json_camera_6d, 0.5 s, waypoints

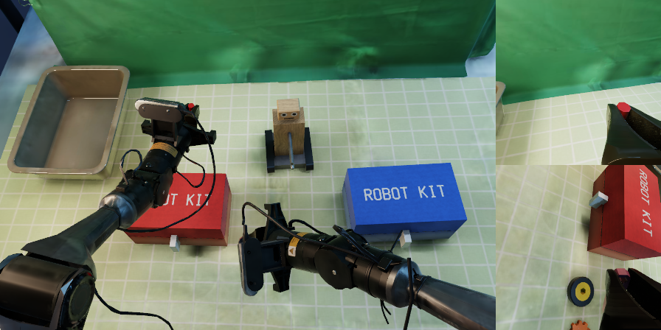R 8 140 754, -54 6 84, -10 -99 0, 17. L -114 -110 850, 25 -67 70, 97 17 -19, 11. Camera 851, -8 -49 -87
{"right": {"position": [0.008, 0.140, 0.754], "rotation": [-0.833, 0.084, -0.546, -0.103, -0.995, 0.003], "gripper": 0.017}, "left": {"position": [-0.114, -0.110, 0.850], "rotation": [-0.005, -0.722, -0.691, 0.967, 0.173, -0.187], "gripper": 0.011}}

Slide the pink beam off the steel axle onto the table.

{"right": {"position": [0.028, 0.155, 0.783], "rotation": [-0.771, 0.475, -0.424, -0.541, -0.840, 0.041], "gripper": 0.000}, "left": {"position": [-0.114, -0.110, 0.850], "rotation": [-0.005, -0.723, -0.691, 0.967, 0.173, -0.188], "gripper": 0.000}}
